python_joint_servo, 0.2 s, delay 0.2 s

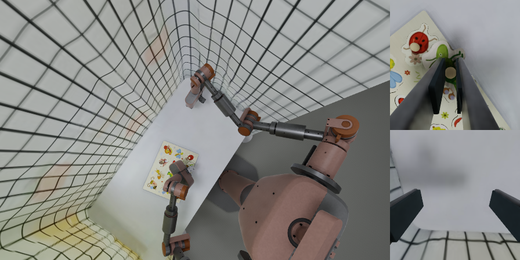R joints 149 -106 -67 -60 -31 112 166, 575 -273 88, 0 -1 -100, -5 100 -1, 78. L joints -121 -88 147 -101 -45 100 43, 385 66 52, -14 -32 -94, -92 40 0, 11. Camera 398 -6 1213, 7 -11 -99, -83 -57 0
right.servo_j([2.602, -1.850, -1.162, -1.039, -0.543, 1.962, 2.889])
right.gripper.move(0.078)
left.servo_j([-2.114, -1.541, 2.574, -1.757, -0.779, 1.740, 0.759])
left.gripper.move(0.011)

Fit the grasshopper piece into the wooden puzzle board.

right.servo_j([2.616, -1.842, -1.157, -1.022, -0.541, 1.960, 2.886])
left.servo_j([-1.913, -1.275, 2.389, -2.107, -0.738, 1.779, 0.574])
left.gripper.move(0.000)
